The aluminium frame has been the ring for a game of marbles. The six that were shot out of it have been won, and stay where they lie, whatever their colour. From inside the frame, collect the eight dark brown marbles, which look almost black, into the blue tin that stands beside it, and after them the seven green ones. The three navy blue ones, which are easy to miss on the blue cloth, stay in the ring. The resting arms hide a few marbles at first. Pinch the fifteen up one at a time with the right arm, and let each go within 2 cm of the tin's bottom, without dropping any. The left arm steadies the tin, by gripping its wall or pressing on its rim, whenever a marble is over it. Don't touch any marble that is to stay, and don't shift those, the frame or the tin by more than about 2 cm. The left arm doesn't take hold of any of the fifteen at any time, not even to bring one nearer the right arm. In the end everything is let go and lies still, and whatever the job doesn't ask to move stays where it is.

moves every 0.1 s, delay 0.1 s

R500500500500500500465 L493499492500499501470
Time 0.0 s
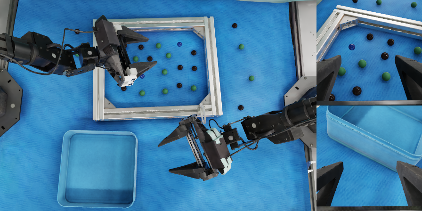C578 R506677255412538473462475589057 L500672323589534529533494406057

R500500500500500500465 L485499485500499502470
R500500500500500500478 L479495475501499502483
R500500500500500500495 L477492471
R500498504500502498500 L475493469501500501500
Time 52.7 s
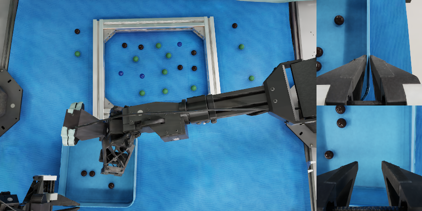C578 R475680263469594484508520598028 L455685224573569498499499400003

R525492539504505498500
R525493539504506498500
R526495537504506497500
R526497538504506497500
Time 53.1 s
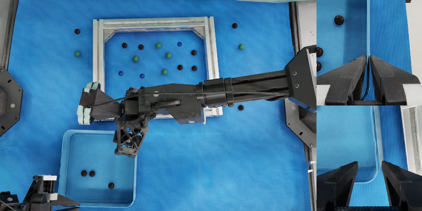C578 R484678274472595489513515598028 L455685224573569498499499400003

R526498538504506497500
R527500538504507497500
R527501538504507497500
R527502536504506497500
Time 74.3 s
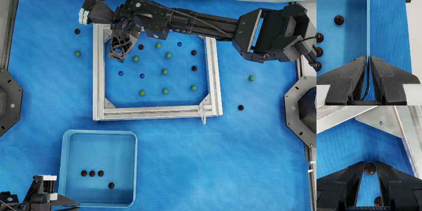C578 R480698339483598508534498594014 L455685224573569498499499400003

R501501499499500499494
R501501499499500499494
R501493500
R500486500
R498473498
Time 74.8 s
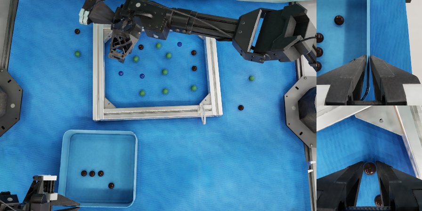C578 R481697338486599507534498594014 L455685224573569498499499400003

R496461497
R494452490501500503490
R492445484502500504490
R491456485502499504490
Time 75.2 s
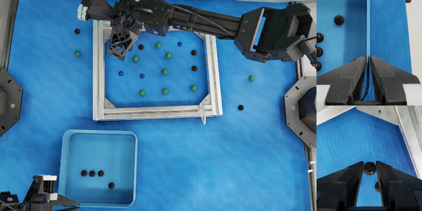C578 R482689337488599506535498594014 L455685224573569498499499400003

R492470488501498504490
R494480494501499504490
R495481498501500504490
R495482499501500503490
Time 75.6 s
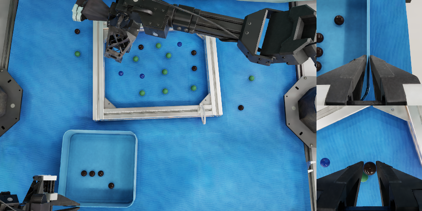C578 R480685334487599507534498594014 L455685224573569498499499400003

R496483500501500503490
R496486500
R497491499
R498495499
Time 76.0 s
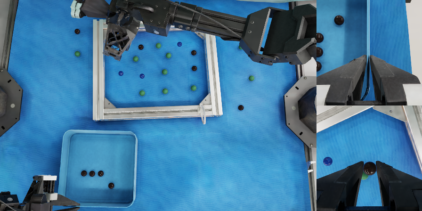C578 R480682334485599507534498594014 L455685224573569498499499400003

R499498499
R498499499
hold
hold
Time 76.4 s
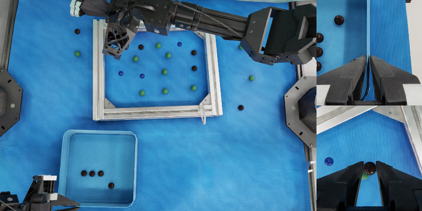C578 R479681334484598508534498594014 L455685224573569498499499400003

hold
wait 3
R500496489
R499494478
R498491466499498500490
